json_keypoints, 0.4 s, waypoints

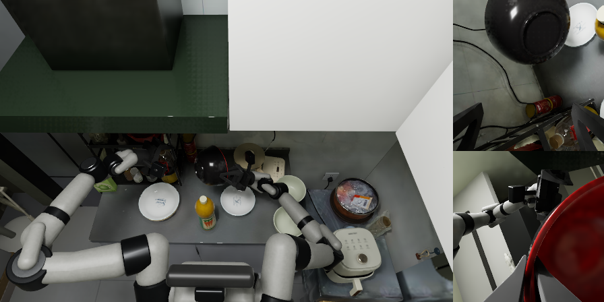R 398 -5 392, -18 83 53, 81 43 -39, 7. L 424 189 465, 39 -66 -65, -61 34 -72, 84. Camera -108 -43 1290, 56 2 -83, 1 -100 -2
{"right": {"points": [419.8, -104.0, 328.0, 386.9, -10.4, 396.9, 408.5, 1.1, 386.4]}, "left": {"points": [377.4, 267.5, 542.2, 392.2, 206.4, 427.6, 455.3, 170.7, 501.8]}}

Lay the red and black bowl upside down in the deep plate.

{"right": {"points": [425.9, -64.3, 324.9, 406.4, 19.3, 409.3, 421.1, 29.4, 400.3]}, "left": {"points": [377.3, 267.6, 542.2, 391.8, 206.8, 427.1, 455.7, 170.5, 502.3]}}
